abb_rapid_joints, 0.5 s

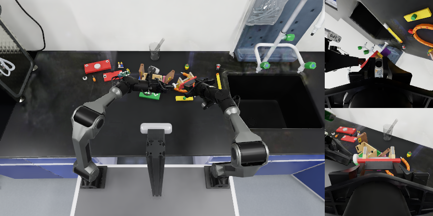R joints 5 80 -53 64 27 106, 385 -174 257, 72 46 -52, 53 -85 -1, 58. L joints -27 112 -82 -80 45 64, 386 -71 227, 21 -89 -41, 71 43 -56, 13. Camera -199 -12 1038, 50 -2 -87, -1 -100 2
T_ROB_R: MoveAbsJ [5.0,79.7,-53.1,64.3,27.3,105.6], vmax, fine, tool0;
T_ROB_R: g_MoveTo 57.6;
T_ROB_L: MoveAbsJ [-26.6,112.1,-82.1,-80.5,45.0,63.6], vmax, fine, tool0;
T_ROB_L: g_MoveTo 12.7;

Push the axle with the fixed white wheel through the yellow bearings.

T_ROB_R: MoveAbsJ [6.3,79.6,-52.8,63.8,29.3,106.0], vmax, fine, tool0;
T_ROB_R: g_MoveTo 16.8;
T_ROB_L: MoveAbsJ [-28.7,115.1,-87.8,-78.3,43.1,59.9], vmax, fine, tool0;
T_ROB_L: g_MoveTo 0.0;
